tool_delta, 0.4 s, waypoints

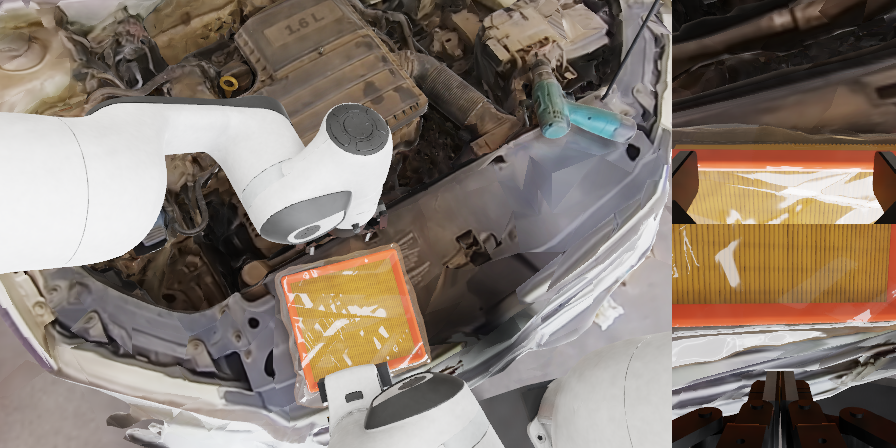R 56 819 65, 11 93 34, 96 -19 22, 1. L 1 777 311, -6 100 1, 96 6 28, 85. Camera 896, 0 92 40, 100 0 0

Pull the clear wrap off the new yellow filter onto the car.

R498486548500501500499 L510500547500501500500
